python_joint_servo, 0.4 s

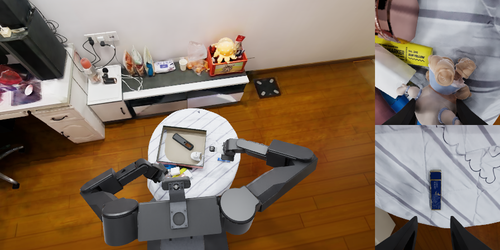R joints -67 62 102 -110 -57 20 62, 308 -276 101, 0 1 -100, 97 -23 0, 37. L joints 29 -37 -64 111 -9 -68 -29, 246 93 22, 3 -35 -94, -64 71 -29, 38. Camera -14 -35 1238, 43 -3 -90, -8 -100 -1
right.servo_j([-1.177, 1.074, 1.782, -1.916, -1.003, 0.345, 1.087])
right.gripper.move(0.037)
left.servo_j([0.501, -0.646, -1.118, 1.934, -0.164, -1.189, -0.506])
left.gripper.move(0.038)

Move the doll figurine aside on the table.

left.servo_j([0.521, -0.667, -1.072, 1.977, -0.052, -1.237, -0.578])
left.gripper.move(0.000)
